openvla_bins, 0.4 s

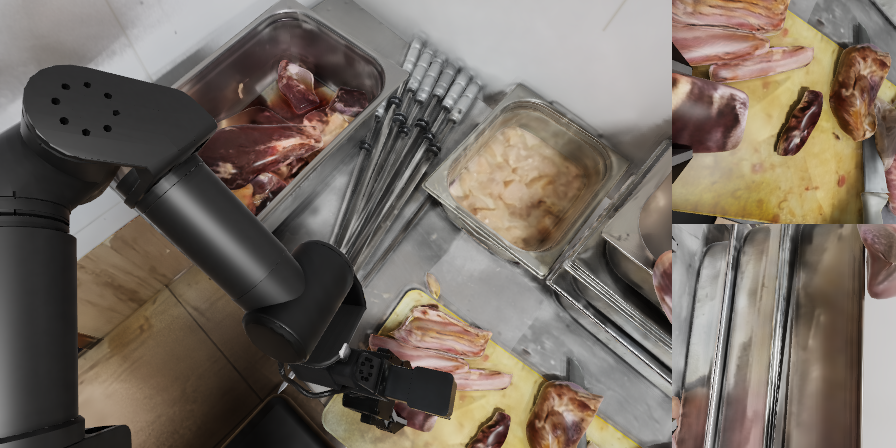R 430 321 561, 56 -61 56, 82 53 -23, 107. L 98 262 649, 50 49 72, -28 87 -40, 56. Camera 803, 0 -38 -92

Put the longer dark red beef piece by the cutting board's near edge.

128 128 128 128 128 128 255 142 155 140 126 130 135 78
